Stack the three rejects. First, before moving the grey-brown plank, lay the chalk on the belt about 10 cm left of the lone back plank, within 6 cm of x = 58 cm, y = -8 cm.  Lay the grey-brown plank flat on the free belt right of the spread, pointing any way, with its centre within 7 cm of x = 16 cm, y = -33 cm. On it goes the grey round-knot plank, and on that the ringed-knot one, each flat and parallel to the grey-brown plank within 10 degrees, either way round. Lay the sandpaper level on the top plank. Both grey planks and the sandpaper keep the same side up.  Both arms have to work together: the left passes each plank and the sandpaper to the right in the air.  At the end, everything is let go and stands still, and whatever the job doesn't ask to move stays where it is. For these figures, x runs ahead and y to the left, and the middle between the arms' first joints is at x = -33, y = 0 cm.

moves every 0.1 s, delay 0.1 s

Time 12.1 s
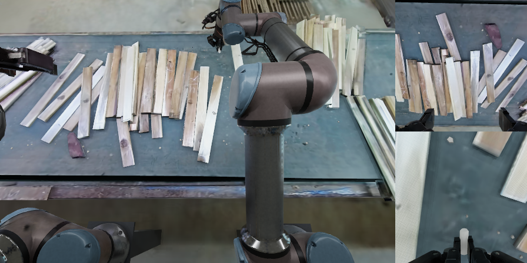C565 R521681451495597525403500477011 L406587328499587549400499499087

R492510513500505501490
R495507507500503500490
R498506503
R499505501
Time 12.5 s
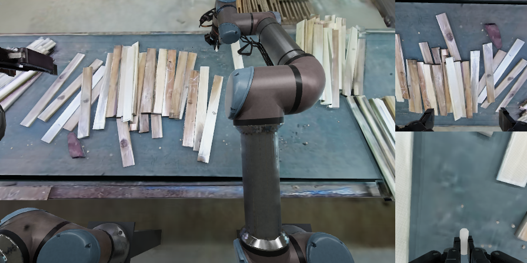C565 R519682455495597526402500483011 L406587328499587549400499499087

R500504500
R500503500
R500502500
hold
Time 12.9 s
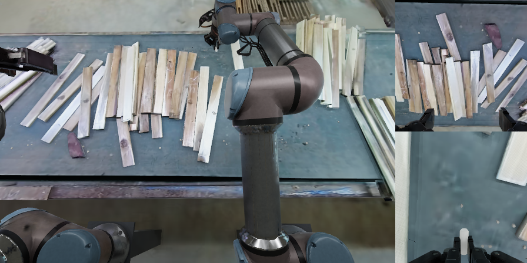C565 R519683455496597525401500483011 L406587328499587549400499499087

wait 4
R500505500
R500512500
R500513500
R500518499
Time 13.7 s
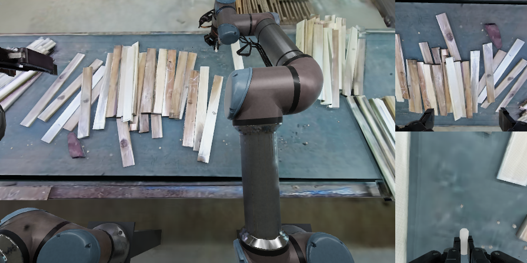C565 R519684455496597525401500483011 L406587328499587549400499499087

R500519499
R500516499
R500515500
R500513500
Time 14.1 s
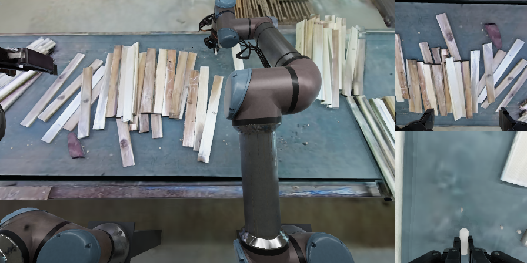C565 R519688455496597525401500483011 L406587328499587549400499499087

R500510500
R500507500
R500504500500500500518
R500503499500500500518
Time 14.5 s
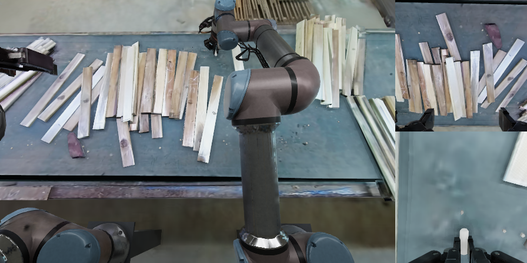C565 R519690455496597525401500483011 L406587328499587549400499499087

R500502499500500500518
R500502499500500500518
R500501500500500500510
hold
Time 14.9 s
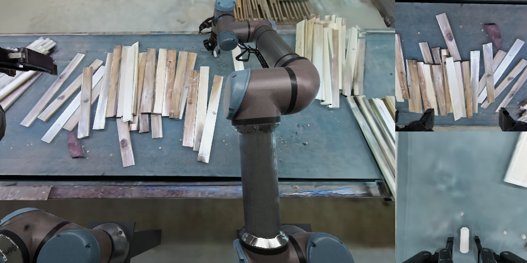C565 R519691455496597525401500483029 L406587328499587549400499499087

hold
hold
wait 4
R500494500500500500540
R500488499500500500540
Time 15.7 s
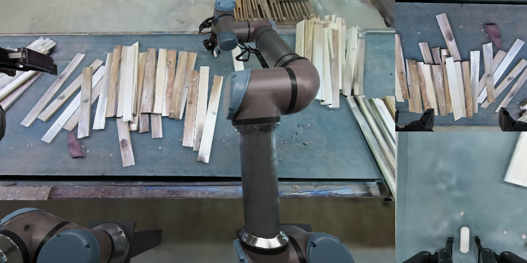C565 R519691455496597525401500483030 L406587328499587549400499499087

R500487499500500500540
R500482500500500500540
R500477501501500500526
R500477501500500500511
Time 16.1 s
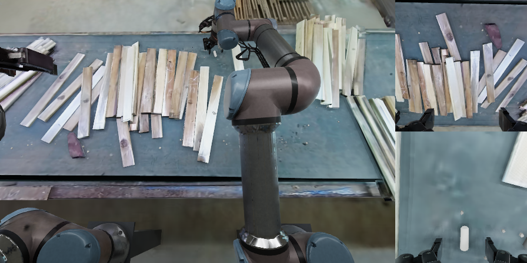C565 R519689455496597525401500483066 L406587328499587549400499499087

R500476501
R500474501
R500479500
R500484500
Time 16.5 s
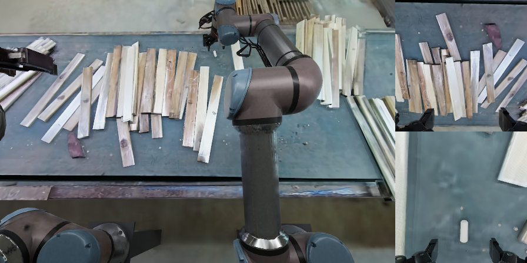C565 R519685455496597525401500483072 L406587328499587549400499499087

R500489500
R500492500
R500494501
R500495501
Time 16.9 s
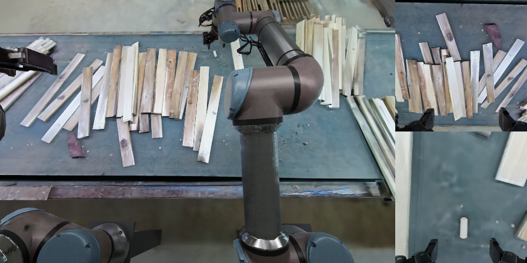C565 R519682455496597525401500483072 L406587328499587549400499499087

R500497501
hold
hold
hold
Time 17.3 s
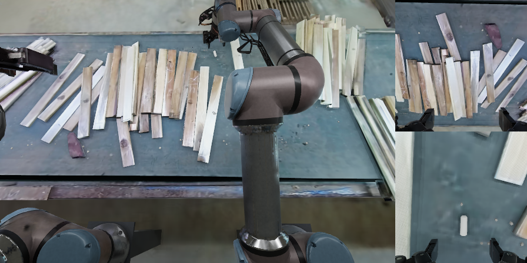C565 R519681455496597525401500483072 L406587328499587549400499499087

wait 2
R501500498
R502498495500497500500
R503494489499493499500
R505490482499489499500
R508485475498484498500
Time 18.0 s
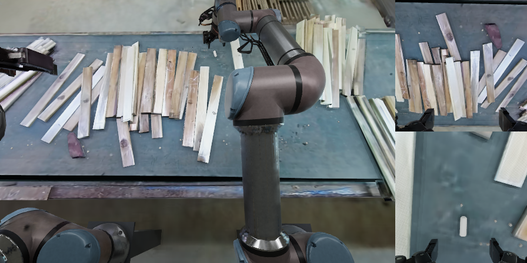C565 R519680454496597525402501481072 L406587328499587549400499499087

R511481466497479497500
R512477458497475497500
R514474449496471497500
R515473440496468497500
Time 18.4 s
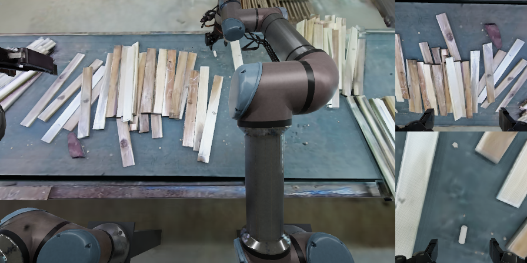C565 R521676447494597522406502465072 L406587328499587549400499499087

R515472432496465497500
R515472424496462497500
R515473418496460498500
R514475412496459498500
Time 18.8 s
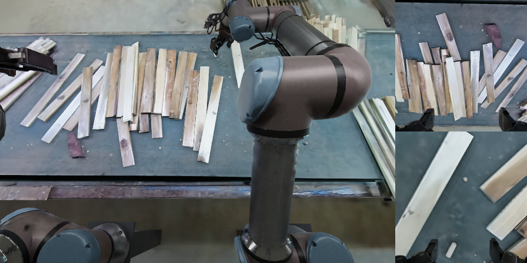C565 R524669432491598517420503440072 L406587328499587549400499499087

R513478407497458499500
R512481403497458500500
R511484401498459501500
R510487401498460502500
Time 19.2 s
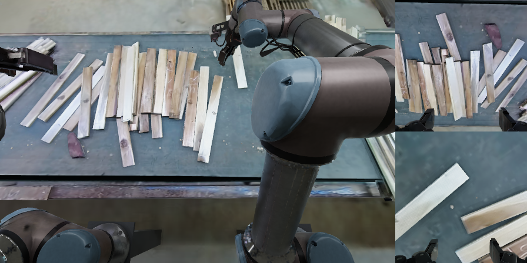C565 R528663410487599510446502416072 L406587328499587549400499499087

R508491402498462502500
R506494405499464503500
R505497410499466503500
R503499417500469503500
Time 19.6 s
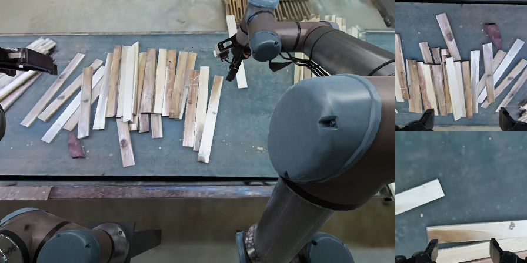C565 R530660387483599504475500403072 L406587328499587549400499499087

R502501426500473503500
R502502436500477503500
R501503448500482502500
R501503462500487502500
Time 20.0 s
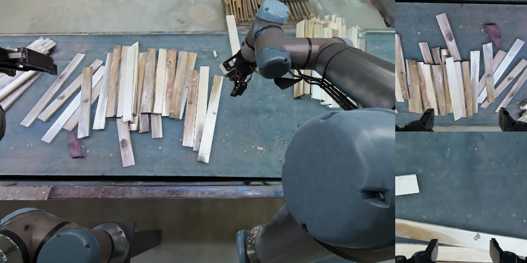C565 R530659369480598500499500400072 L406587328499587549400499499087

R501503475500491501500
R501502485500495501500
R501502492
R500501496
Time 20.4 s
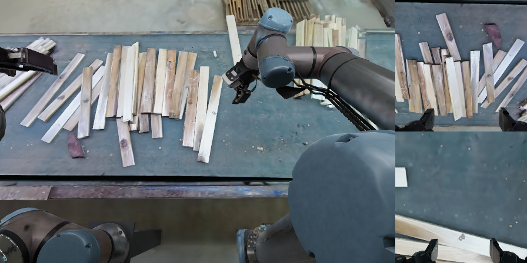C565 R530660362479598499508500400072 L406587328499587549400499499087

R500501498
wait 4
L500502503
L498508512497499501500
L496519525495498501500
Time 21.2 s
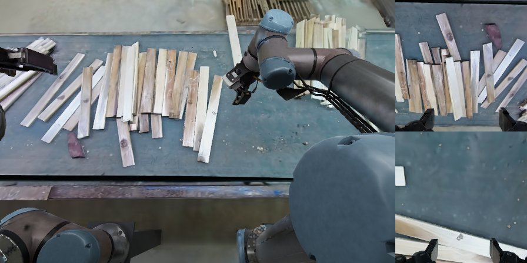C565 R530660361479598498508500400072 L406588328499587548400499499087

L492533541491497502500
L486548556488496502500
L478565569485495501500
L469584577482494501500
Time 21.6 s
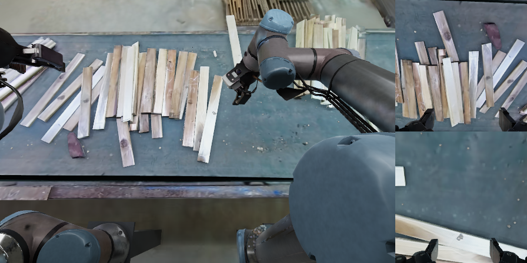C565 R530660361479598498508500400072 L404594336496590543400498496087

L459602580480493500500
L465584562484494500500
L457596558484494499500
L450607552483493497500
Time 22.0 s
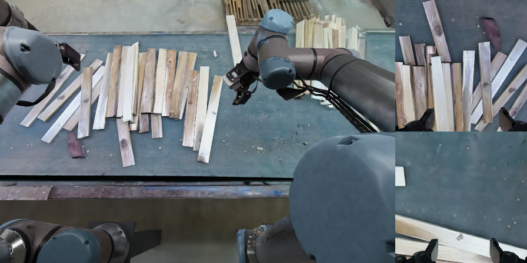C565 R530660361479598498508500400072 L397615354494596528400496492087

L459587539487495497500
L452600536486494497500
L448608530486494496500
L444616524485493495500
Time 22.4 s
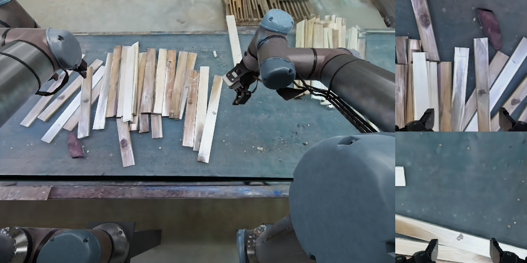C565 R530660361479598498508500400072 L386638365495599516401497487087

L455592517488495496500
L458588510489495496500
L464575505491496496500
L471561503493497497500
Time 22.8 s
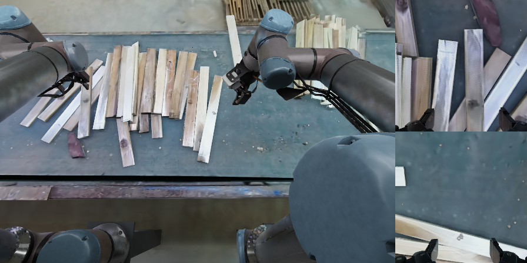C565 R530660361479598498508500400072 L374662370498600505401499483087

L480543501496498498500
L488526501498499499500
L493514500
L496507500
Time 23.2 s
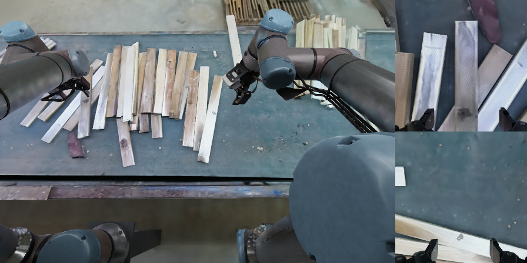C565 R530660361479598498508500400072 L369674370500600500402500481087

L498503500
L499502500
hold
hold
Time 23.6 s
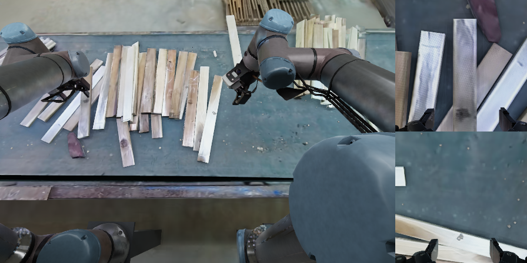C565 R530660361479598498508500400072 L368675370500600500402500481087

hold
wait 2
L501505498500500500472
L501511496500500500472
L501511496500500500472
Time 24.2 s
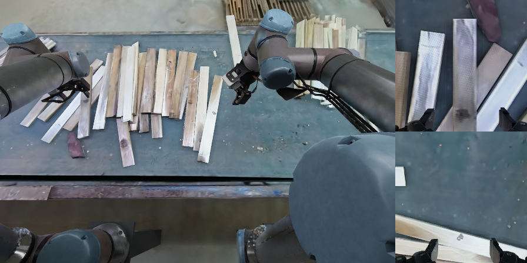C565 R530660361479598498508500400072 L368675370500600500402500481087

L502515495
L502517495500500500486
L502516495
L502519496
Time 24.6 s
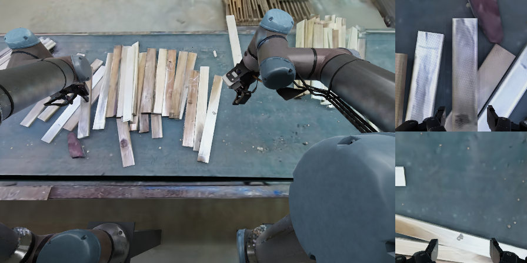C565 R530660361479598498508500400072 L369679369500600500402500481060

L502520497
L502519498
L501519499
L501518500
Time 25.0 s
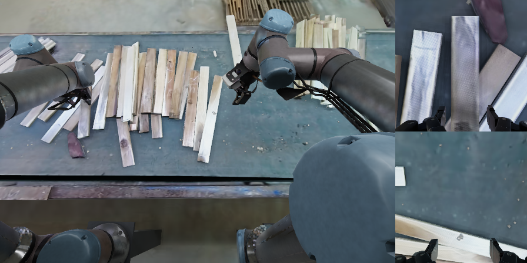C565 R530660361479598498508500400072 L369683368500600500402500481060

L501516500
L501514500
L501510500
L501506500
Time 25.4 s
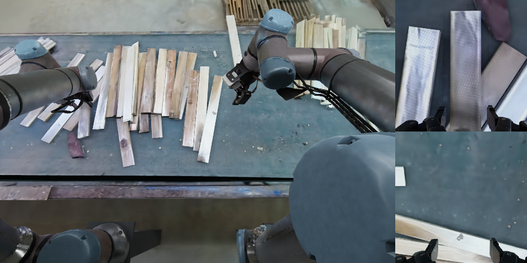C565 R530660361479598498508500400072 L369687368500600500402500481060

L501503500500500500460
L501501500500500500460
L501500501500500500460
hold
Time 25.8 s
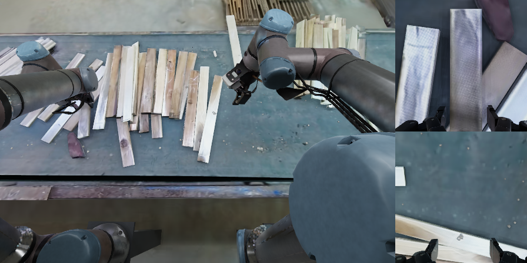C565 R530660361479598498508500400072 L369689368500600500402500481053

L500500501500500500460
L500500500500500500460
L500500500500500500460
L500500500500500500460
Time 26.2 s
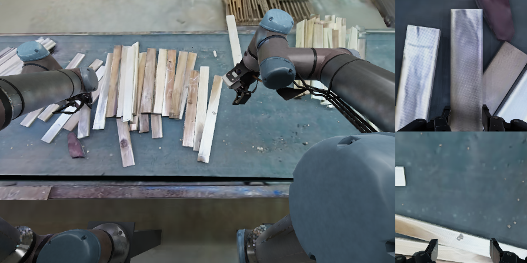C565 R530660361479598498508500400072 L369689368500600500402500481045

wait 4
L500493500
L500487500
L500487500
L500482501
L500479501
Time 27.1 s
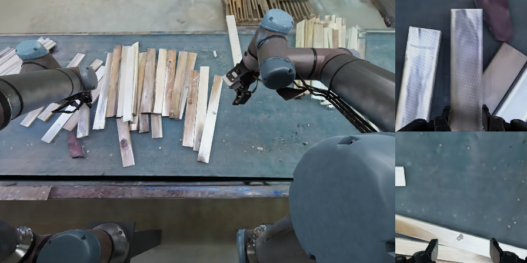C565 R530660361479598498508500400072 L369687368500600500402500481045

L500479501
L500477500
L499476500
L499478500
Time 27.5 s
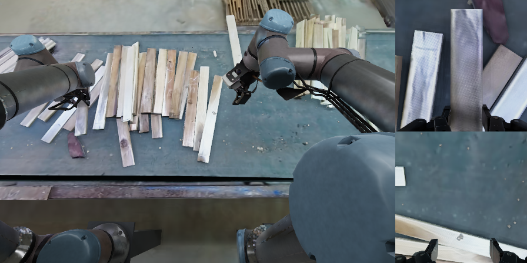C565 R530660361479598498508500400072 L369683368500600500402500481045

L499477500
L499476500
L499481500
L499486500
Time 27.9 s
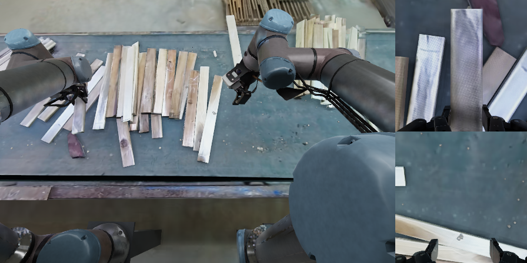C565 R530660361479598498508500400072 L369677368500600500402500481045

L499491500
L499495500
L500497500
hold
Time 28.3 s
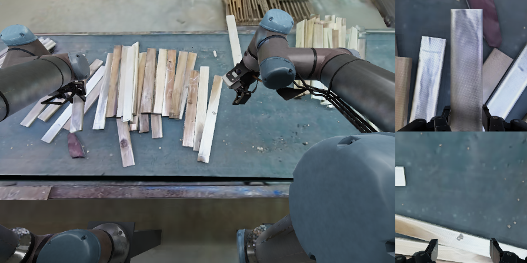C565 R530660361479598498508500400072 L369675368500600500402500481045

hold
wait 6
L508501503500503500490
L531499510500512500490
L566497521500526500490
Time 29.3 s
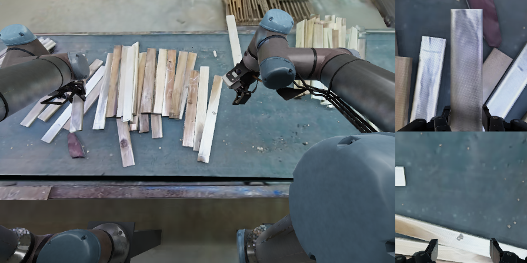C565 R530660361479598498508500400072 L370674368500600500402500481045

L609495529500542500490
L597495525500538500490
L629492524500549500490
L599492517500537500490
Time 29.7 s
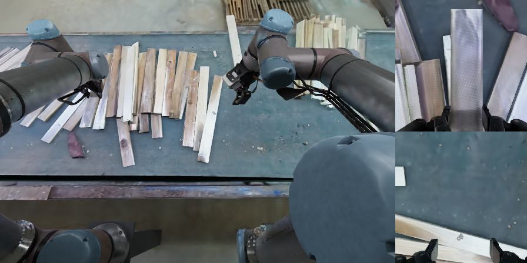C565 R530660361479598498508500400072 L389674374500600500400500508045

L632490512500549500490
L603492507500538500490
L637490499500551500490
L607492497500540500490
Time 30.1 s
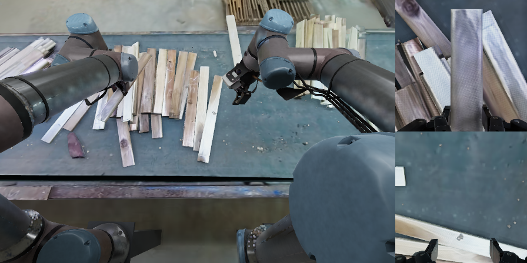C565 R530660361479598498508500400072 L417673377500600500409500542045

L638491486500552499490
L606492487501540499490
L631491474501550499490
L600492477501538500490
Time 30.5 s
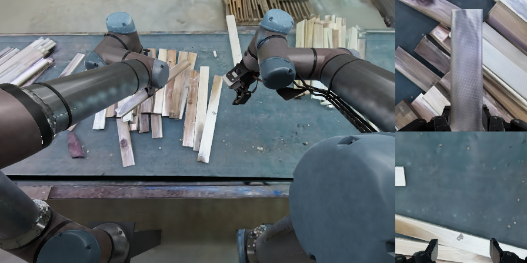C565 R530660361479598498508500400072 L446671375500600500432501573045

L617491465501546500490
L622491456500548500490
L597492463500539500490
L591492461500537500490
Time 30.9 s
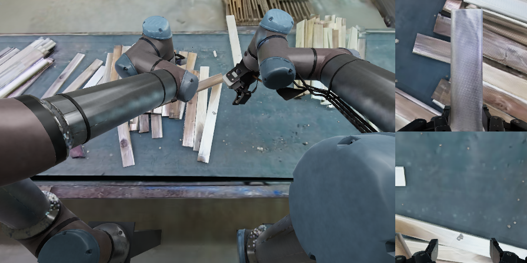C565 R530660361479598498508500400072 L473670368501600500463500593045

L569493467500528500490
L548495476500520500490
L530496484500513500490
L517497492500507500490
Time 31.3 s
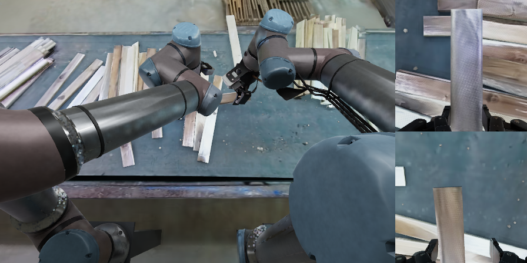C565 R530660361479598498508500400072 L491669360500600499487501599045

L509497496501504500490
L505497498
L503497499
L501497500
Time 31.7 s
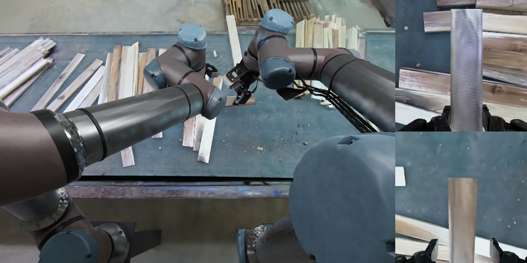C565 R530660361479598498508500400072 L494669358500600500492500600045

hold
hold
hold
hold
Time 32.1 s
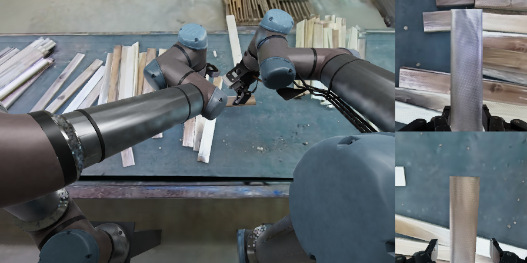C565 R530660361479598498508500400072 L494668358500600500492500600045

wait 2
R500505500500500499488
R500510500500501499488
R500516500500501498488
R500519500
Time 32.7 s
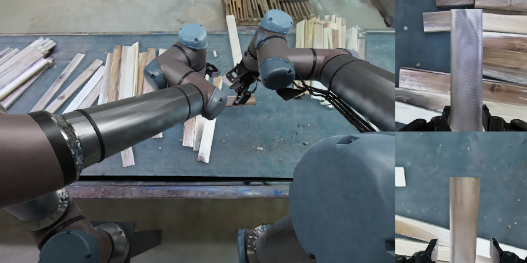C565 R530661361480598499508500400067 L494668358500600500492500600045

R500518500
R500517500
R500516500
R500514500
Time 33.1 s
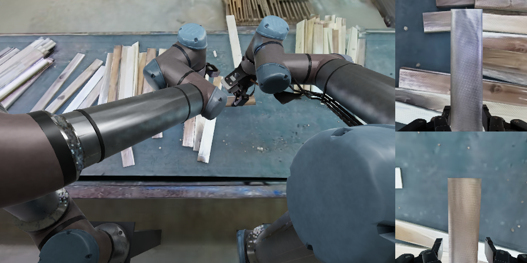C565 R530665362481598499508500400060 L494668358500600500492500600045

R500513500
R500509500
R499506500
R499504500500500500460
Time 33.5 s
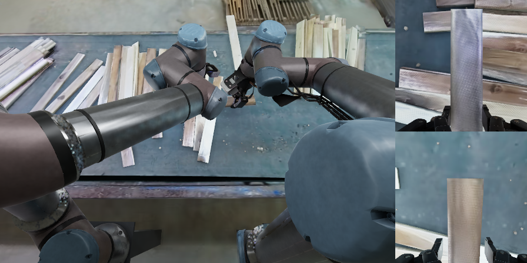C565 R531668362481598499507500400060 L494668358500600500492500600045

R499502499500500500460
R500502499500500500460
hold
R500501500500500500460
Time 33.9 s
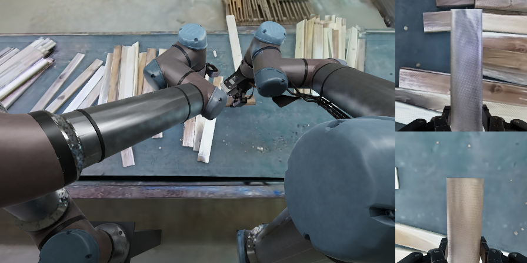C565 R530668362481598499507500400045 L494668358500600500492500600045

R500500500500500500460
R500500500500500500460
hold
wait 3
L501500500500500499515
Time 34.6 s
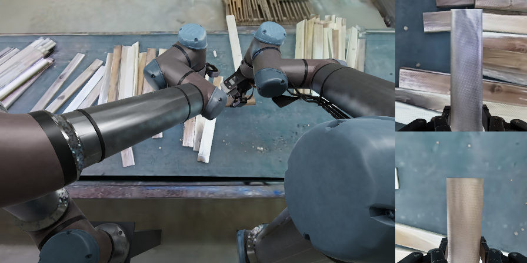C565 R530669362481598499507500400045 L494668358500600500492500600045

L501500500500500499515
L501500500500500499515
L501500500500500500515
L500500500500500500512
